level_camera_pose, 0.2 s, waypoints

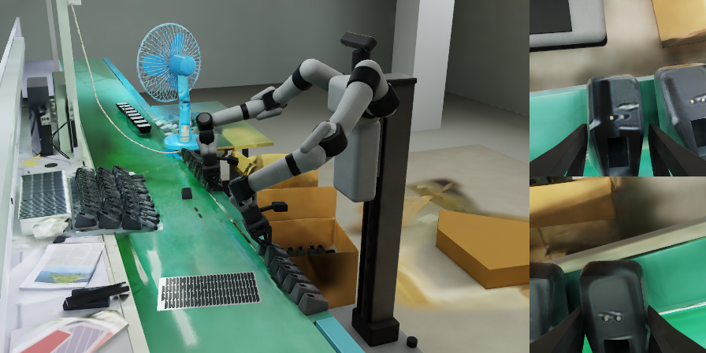R -201 794 2081, 11 99 5, 8 4 -100, 41. L 4 789 1550, 40 92 -2, 24 -13 -96, 43. Camera 822, 0 34 94, 100 0 0
R450698770511599505508504400041 L501697638540592498524487404043

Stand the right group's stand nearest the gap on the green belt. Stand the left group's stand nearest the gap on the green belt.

R449697770511599505508504400000 L501696638540592499525488404000
